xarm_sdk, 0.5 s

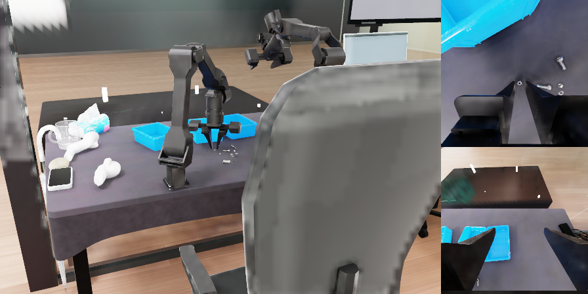R 354 -235 270, 75 -1 -66, -3 -100 -1, 85. L 222 19 18, 0 0 -100, -50 -86 0, 17. Camera -1027 516 521, 86 -36 -35, -38 -92 0
right.set_servo_cartesian([354.1, -235.3, 269.8, -178.8, -48.5, -2.5])
right.set_gripper_position(844)
left.set_servo_cartesian([222.3, 19.4, 17.6, -179.9, -0.2, -30.2])
left.set_gripper_position(172)

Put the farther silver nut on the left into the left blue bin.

right.set_servo_cartesian([354.1, -235.0, 269.8, -178.9, -48.6, -2.5])
left.set_servo_cartesian([222.7, 19.0, 12.3, -179.9, -0.3, -30.7])
left.set_gripper_position(12)
